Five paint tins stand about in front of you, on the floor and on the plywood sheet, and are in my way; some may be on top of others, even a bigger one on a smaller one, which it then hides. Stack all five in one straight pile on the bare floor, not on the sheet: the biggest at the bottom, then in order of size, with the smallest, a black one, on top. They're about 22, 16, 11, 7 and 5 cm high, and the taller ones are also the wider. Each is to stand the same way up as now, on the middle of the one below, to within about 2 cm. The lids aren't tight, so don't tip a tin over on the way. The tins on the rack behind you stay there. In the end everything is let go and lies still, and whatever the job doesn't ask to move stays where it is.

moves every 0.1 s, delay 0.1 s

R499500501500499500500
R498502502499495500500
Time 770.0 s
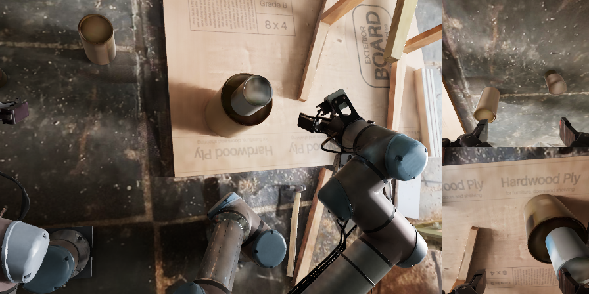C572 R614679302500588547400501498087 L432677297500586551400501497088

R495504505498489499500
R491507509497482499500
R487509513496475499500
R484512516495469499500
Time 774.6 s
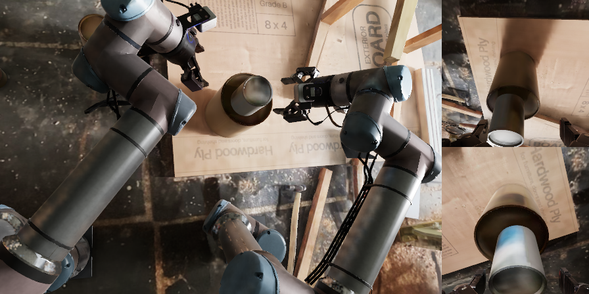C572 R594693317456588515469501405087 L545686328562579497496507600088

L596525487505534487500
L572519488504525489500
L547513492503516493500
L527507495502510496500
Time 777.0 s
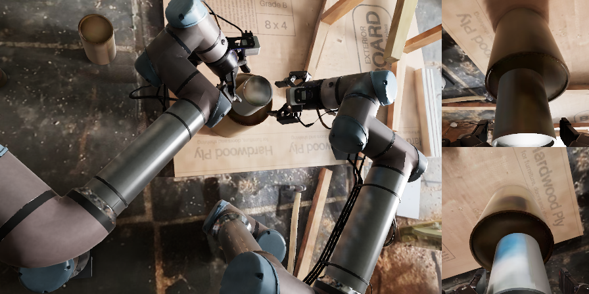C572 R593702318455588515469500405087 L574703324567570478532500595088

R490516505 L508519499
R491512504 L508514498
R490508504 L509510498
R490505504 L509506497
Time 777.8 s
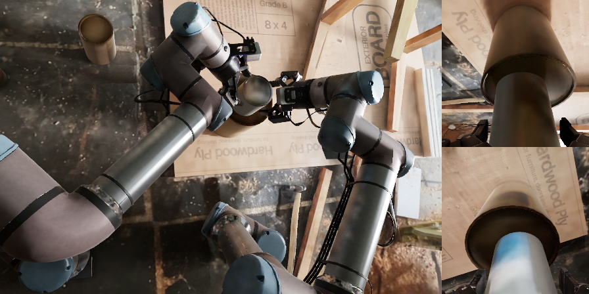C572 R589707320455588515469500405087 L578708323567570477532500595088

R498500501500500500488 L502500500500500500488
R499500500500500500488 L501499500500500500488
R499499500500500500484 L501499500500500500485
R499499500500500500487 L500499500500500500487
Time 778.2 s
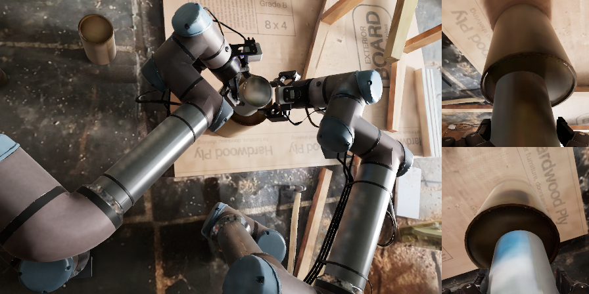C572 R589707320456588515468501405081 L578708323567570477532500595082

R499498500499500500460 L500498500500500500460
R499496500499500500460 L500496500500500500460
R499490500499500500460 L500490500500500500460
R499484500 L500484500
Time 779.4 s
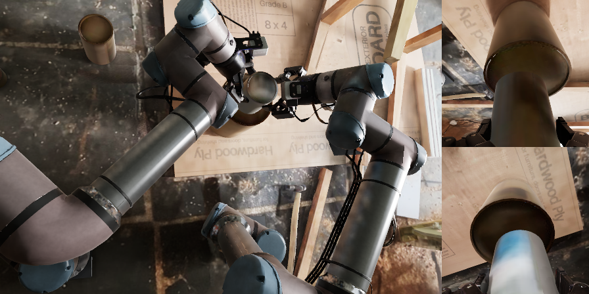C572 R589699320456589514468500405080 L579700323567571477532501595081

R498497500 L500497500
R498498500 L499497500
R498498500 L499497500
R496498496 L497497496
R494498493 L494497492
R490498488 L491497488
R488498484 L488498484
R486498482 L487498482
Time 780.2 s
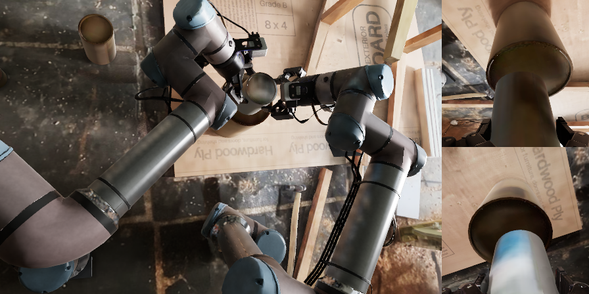C572 R588699319456588514468500405080 L578700322567571477532501595081

R485498481 L486498480
R487499483 L487498483
R486499483 L487498482
R486499482 L487498482
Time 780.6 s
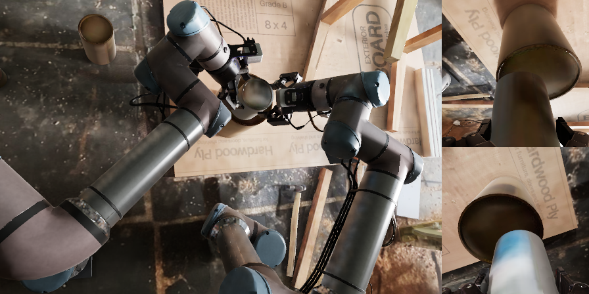C572 R585698314456589514468500405080 L575700318567571477532501595081

R485499481 L486498481
R485499480 L485498480
R485499480 L485498479
R485498481 L485498480
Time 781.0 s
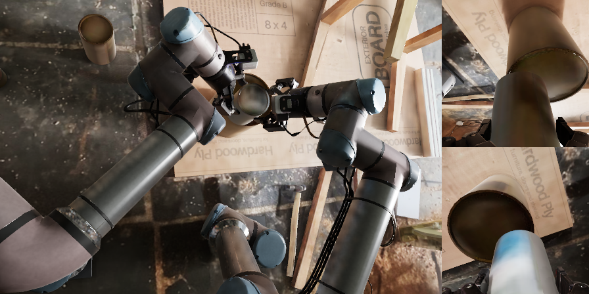C572 R582698310456589514468500405080 L571700314567571477532501595081

R485498481 L485498480
R485498481 L485498480
R485499480 L485498480
R485499481 L486498480
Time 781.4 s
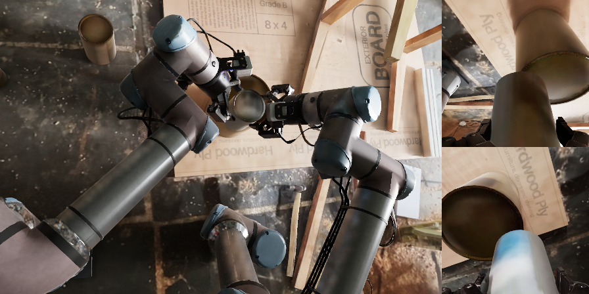C572 R578698306456589514468500405080 L568700309567571477532501595081

R486499482 L486499481
R487499483 L487499482
R488499485 L488499484
R489499486 L489498486
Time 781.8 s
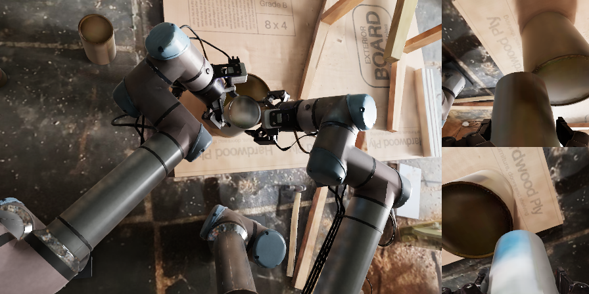C572 R575698301456589514468500405080 L565700305567571477532501595081

R490499487 L490498487
R491499488 L491498488
R492499489 L492498489
R493499490 L493499490
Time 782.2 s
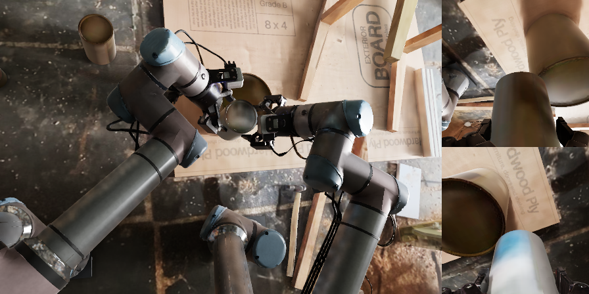C572 R573698298456588514468500405080 L562700302567571477532501595081

R493499491 L493499491
R494499492 L494499492
R494499493 L494499492
R495499494 L495499493
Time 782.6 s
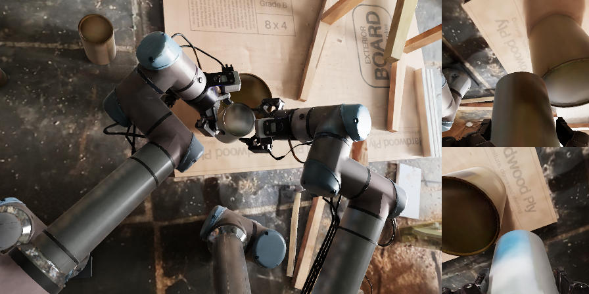C572 R571698296456588514468500405080 L561699300567571477532501595081

R495499494 L495499494
R495499495 L496499494
R496499495 L496499495
R496499496 L496499495
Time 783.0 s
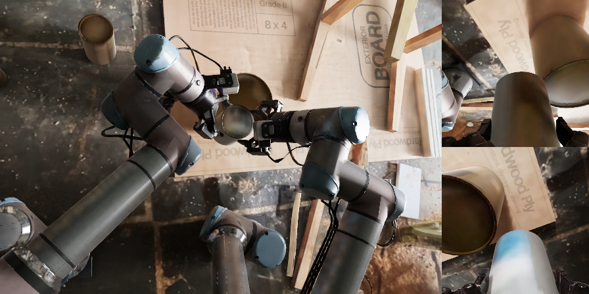C572 R570698295456588514468500405080 L560699298567571477532501595081

R497499497 L497499496
R497499497 L497499496
R497499497 L497499496
R497499497 L497499496
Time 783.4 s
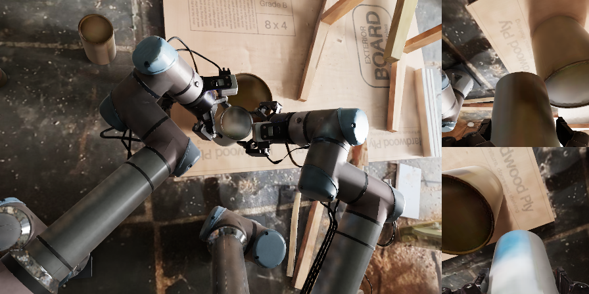C572 R569698294456588514468500405080 L559699297567571477532501595081

R497499497 L497499496
R497499497 L497499496
R497499496 L497499496
R497499496 L497499496
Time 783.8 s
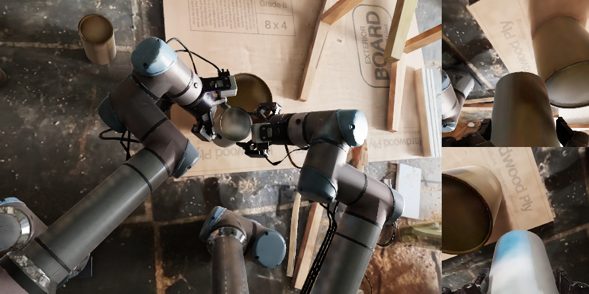C572 R569698293456588514468500405080 L559699297567571477532501595081

R497499496 L497499496
R497499497 L497499496
R497499498 L497499497
R498499498 L498499498
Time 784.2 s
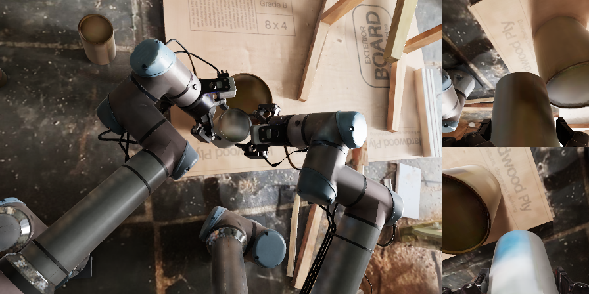C572 R568698292456588514468500405080 L558699296567571477532501595081

R498499499 L498499498
L499499499
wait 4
R499505499 L499505498
R498511498 L498511497
R497517496 L497516496
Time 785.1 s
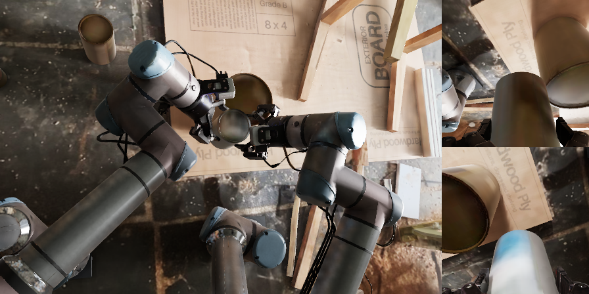C572 R568698292456588514468500405080 L557700295567571477532500595081

R497516497 L498516496
R497518496 L497517495
R497519496 L497519495
R496521495 L497520495
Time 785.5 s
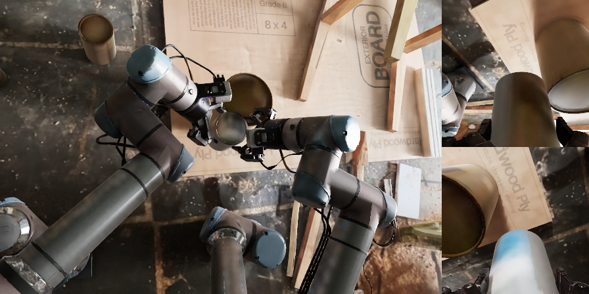C572 R567702291456588514468500405080 L557703294567571477532500595081

R496522495 L497522494
R496523495 L497523494
R496524495 L497523494
R497521495 L497521495
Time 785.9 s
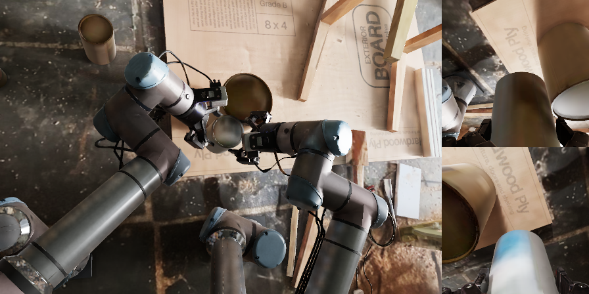C572 R566707289456588515468500405080 L556709293567571478531500595081

R497521495 L497521495
R497521495 L497521495
R497523495 L497522495
R496523495 L497523494
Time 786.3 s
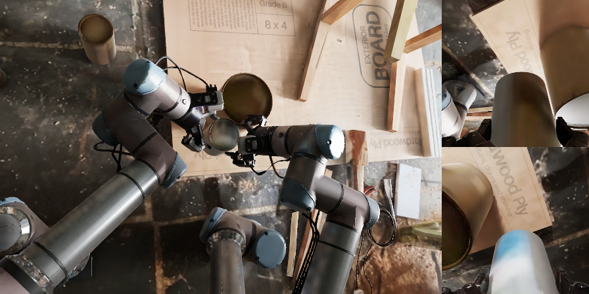C572 R565712288455588515468500405080 L555713292567571478532500595081

R496524495 L497524494
R496524494 L497524494
R497521495 L497521495
R497521495 L497521495
